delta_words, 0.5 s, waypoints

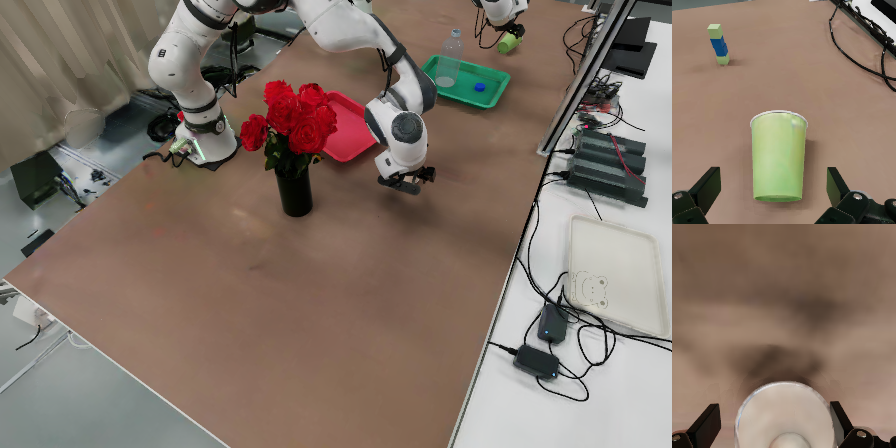R 210 829 801, 19 88 43, -92 0 40, 88. L 698 767 1556, 52 66 53, 71 0 -70, 88. Camera 856, -2 80 60, 100 2 0

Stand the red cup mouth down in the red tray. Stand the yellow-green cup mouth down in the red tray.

R right 3 up 70 away 10 tipnear 9 tipleft 4 L right 0 close 1
